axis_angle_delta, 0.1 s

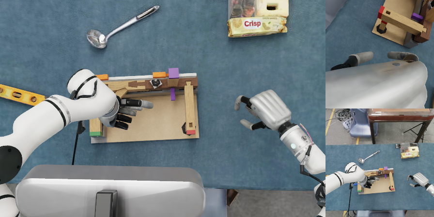R 361 -268 144, -10 59 -80, 91 39 17, 30, tips 4 98 118, -9 125 147, -17 78 93, -35 75 87, -51 83 81. L 374 10 202, 21 -84 -49, 4 51 -86, 58, tips 1 82 131, 18 132 153, 18 81 75, 34 84 74, 51 87 68. Camera 226 -42 1136, 15 0 -99, 0 -100 0

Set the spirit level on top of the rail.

right position: 0.9 -3.2 2.7; rotation: -0.68 -0.50 0.54 10.3; gripper: 3.7; thumb: 0.0 0.0 0.0; index: 0.0 -0.1 0.0; middle: 0.0 0.0 0.0; ring: 0.0 0.0 0.0; little: 0.0 0.0 0.0
left position: 0.5 2.9 3.6; rotation: 0.92 -0.14 -0.37 9.7; gripper: 6.5; thumb: 0.0 0.0 -0.1; middle: 0.0 0.0 0.0; ring: 0.0 0.0 0.0; little: 0.0 0.0 0.0
